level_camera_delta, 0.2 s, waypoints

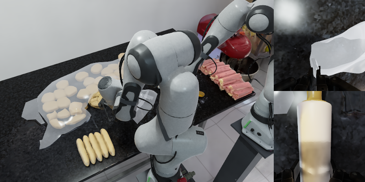R 246 1022 1030, 0 100 0, 34 0 94, 59. L -51 995 771, 24 95 21, 53 -31 79, 9. Camera 1057, 0 72 70, 100 0 0

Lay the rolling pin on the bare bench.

R500500500500500500460 L500500500500500500491
